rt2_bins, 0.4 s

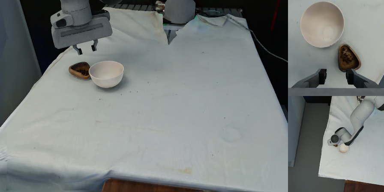R 503 -309 90, -5 7 -100, 49 -87 -8, 38. Camera 1298 24 516, -78 -13 -61, -15 99 -1

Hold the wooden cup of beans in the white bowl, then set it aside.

0 128 128 127 128 128 128 130
